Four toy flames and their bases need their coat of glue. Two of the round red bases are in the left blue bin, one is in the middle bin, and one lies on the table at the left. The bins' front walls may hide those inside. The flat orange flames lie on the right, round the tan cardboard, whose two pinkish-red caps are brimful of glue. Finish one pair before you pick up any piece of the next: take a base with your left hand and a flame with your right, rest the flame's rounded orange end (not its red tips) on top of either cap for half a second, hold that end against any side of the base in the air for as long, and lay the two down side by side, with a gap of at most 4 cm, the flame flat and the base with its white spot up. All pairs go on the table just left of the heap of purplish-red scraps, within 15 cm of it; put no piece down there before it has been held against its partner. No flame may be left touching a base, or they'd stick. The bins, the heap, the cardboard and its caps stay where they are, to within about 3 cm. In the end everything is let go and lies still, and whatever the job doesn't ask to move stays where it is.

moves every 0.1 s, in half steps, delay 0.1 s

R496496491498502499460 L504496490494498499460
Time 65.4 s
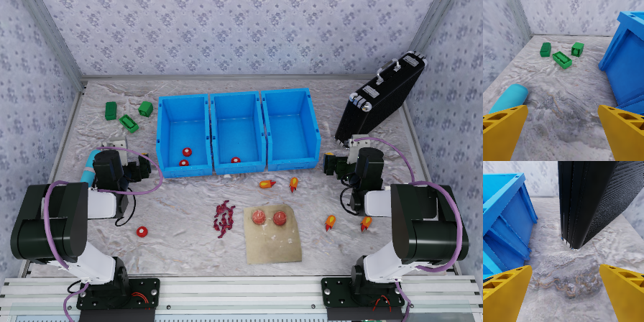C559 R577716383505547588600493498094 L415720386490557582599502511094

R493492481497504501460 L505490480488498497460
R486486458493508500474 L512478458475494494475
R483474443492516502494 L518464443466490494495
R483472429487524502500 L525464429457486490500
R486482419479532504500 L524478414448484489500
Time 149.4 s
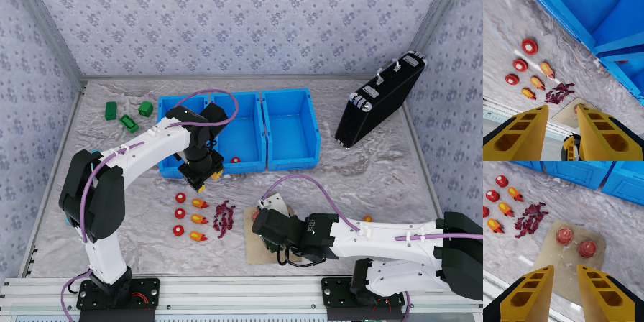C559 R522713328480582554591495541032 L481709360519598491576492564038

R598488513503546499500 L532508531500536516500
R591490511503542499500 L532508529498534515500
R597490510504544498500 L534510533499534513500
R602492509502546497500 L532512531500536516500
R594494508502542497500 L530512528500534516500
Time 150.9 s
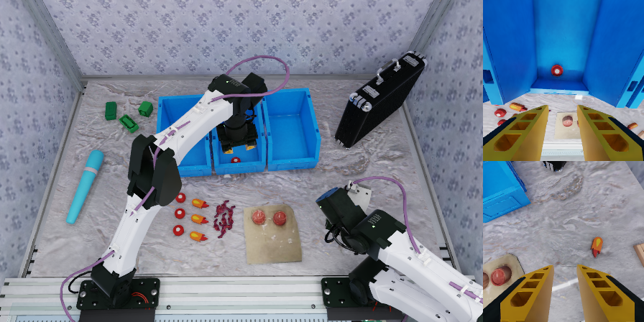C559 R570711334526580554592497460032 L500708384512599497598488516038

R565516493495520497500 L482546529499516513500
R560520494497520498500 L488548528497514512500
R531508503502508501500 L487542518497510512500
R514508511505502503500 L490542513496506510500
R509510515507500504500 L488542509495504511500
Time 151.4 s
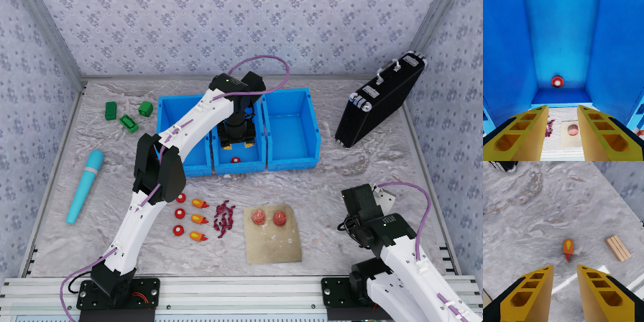C559 R581715332536582545584491447032 L499712388510599497599490509038

R512516515507502504500 L489546507494504510500
R509512515510502504500 L488550509494502510500
R504506516510500504500 L489548510494502510500
R501500517511498505500 L489540510496502510500
R500500516510498504500 L492538509496502510500
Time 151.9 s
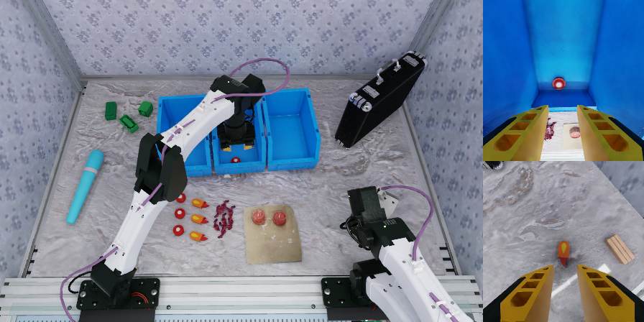C559 R584719332538582543582492443032 L498715388508600495599492508038

R498504515510498504500 L493536507496502510500
R498506515508498502500 L493538507495502509500
R498506515508498502500 L491538506495502509500
R499500513508498502500 L490534505495502509500
R497496512508496502500 L489528503496502510500
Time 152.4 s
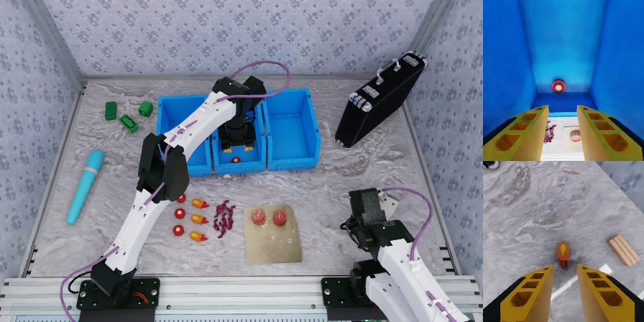C559 R585721332538582543581493442032 L499717388507600494599493508038

R497494512508496502500 L488526504496500510500
R497492512508496502500 L491526504496500510500
R495492511507496504500 L491526504496500510500
R495492511507496504500 L488524500495502509500
R495494511505496503500 L488516497496502507500
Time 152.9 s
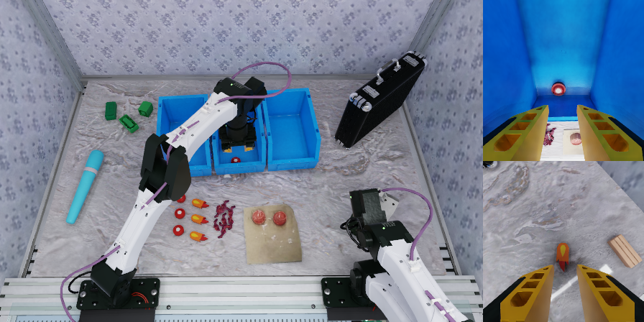C559 R585722333538582544582493443032 L498720389505600493600496508038

R496494510 L493504500
R497494505 L497496501
R498496503
hold
hold
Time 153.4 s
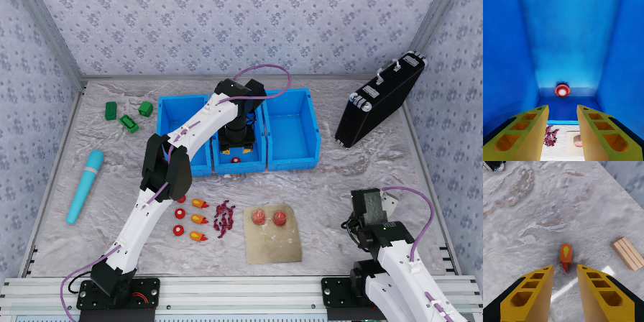C559 R584721334536581546583495444032 L497721389503600493600497507038

hold
R504512505500506500512 L504518498497500501508
R508522510500510500512 L505536496493500503508
R508522510503510499507 L505538496493500503505
R510526504500512500500 L505544496493500503500
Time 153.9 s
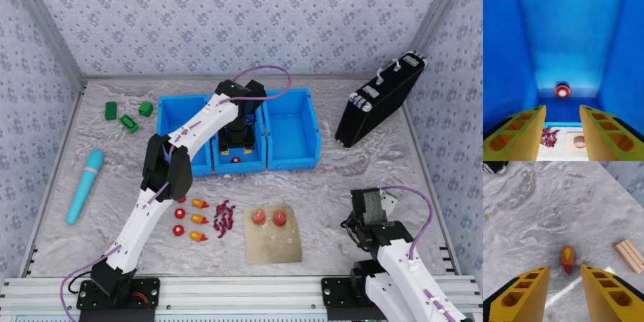C559 R585723335537581545582495443043 L497724389502600491600499507045

R507520504503512499500 L505536496
R507520504503512499500 L507530497497500501500
R509520501501512498500 L507534497
R511516502504512498500 L507536500497500501500
R511512502504512498500 L507536500
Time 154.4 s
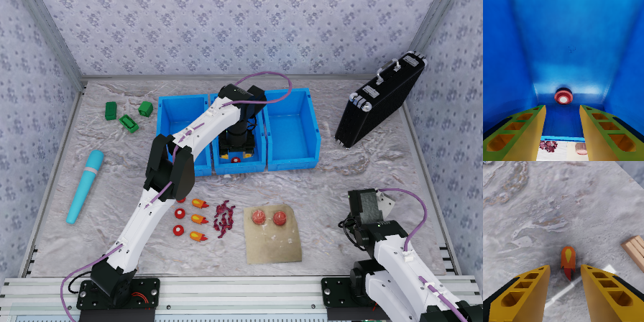C559 R585727335537582544581496441043 L497728388500599488600501507045

R510512499502512497500 L509536501497498501500
R511514497502510497500 L511532502
R512516496500510496500 L511530502498500499500
R510512495500508496500 L511520505
R509506496500508496500 L513514506
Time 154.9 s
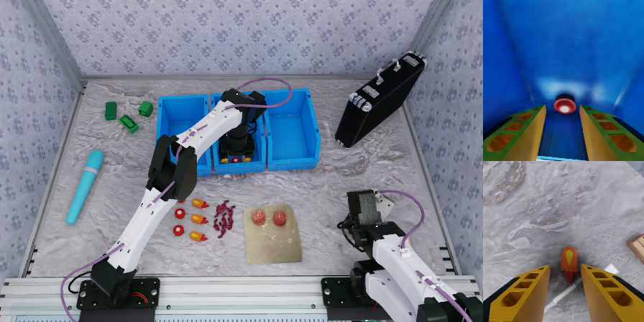C559 R585729336537582544580497440043 L496733387498599485600504507045

R511502497500508496500 L513506506
R510504495500508496500 L511504505
R510502495500508496500 L511504505
R510504495500508496500 L511504505
R509504494500506496500 L511504505
